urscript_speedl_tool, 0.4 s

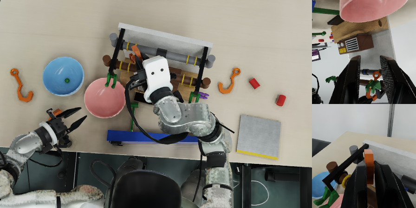R -38 634 279, -42 20 89, 91 11 40, 10. L -212 797 184, 66 45 60, -58 -20 79, 24. Camera 940, 0 97 26, 100 0 0

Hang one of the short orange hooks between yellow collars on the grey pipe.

speedl(in_tool([-0.034, -0.006, 0.053, -0.22, -0.14, 0.06]), a=5) # right
rq_move(255) # right
speedl(in_tool([0.000, -0.001, 0.000, 0.00, 0.00, 0.00]), a=5) # left
rq_move(182) # left
